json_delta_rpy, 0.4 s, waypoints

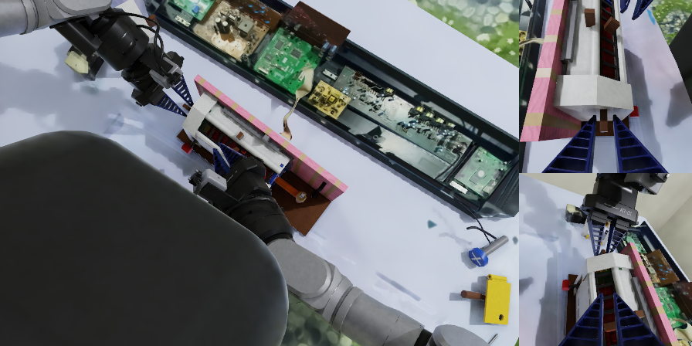R 267 100 172, 40 83 -39, 87 -21 45, 14. L 311 212 119, -8 -73 -68, -100 10 1, 22. Camera 145 -71 989, 15 10 -98, 54 -84 0

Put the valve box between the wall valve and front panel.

{"right": {"grip": 0.16}, "left": {"position": {"x": 0.3, "y": 47.6, "z": 30.0}, "rotation": {"roll": -0.2, "pitch": -0.4, "yaw": 4.0}, "grip": 0.22}}
